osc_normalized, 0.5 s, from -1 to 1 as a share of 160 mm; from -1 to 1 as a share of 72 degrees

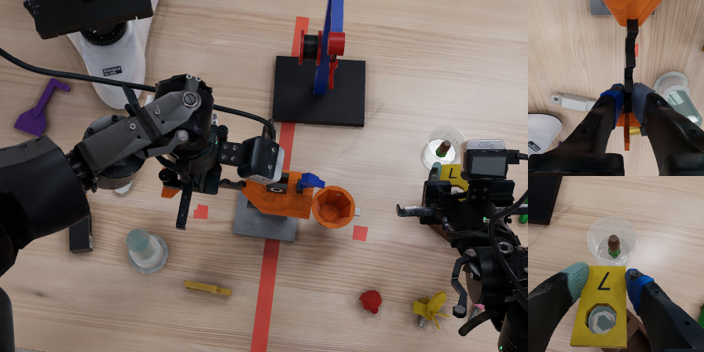R 366 -219 81, 78 10 -62, 13 -99 0, 33. L 307 91 108, 0 -1 -100, -100 2 0, 6. Camera 56 -18 910, 31 4 -95, 12 -99 0

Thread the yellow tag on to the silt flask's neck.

[0.001, -0.011, 0.030, 0.022, -0.182, -0.003, 1.00, 0.000, 0.000, 0.000, 0.000, 0.000, 0.000, 1.00]
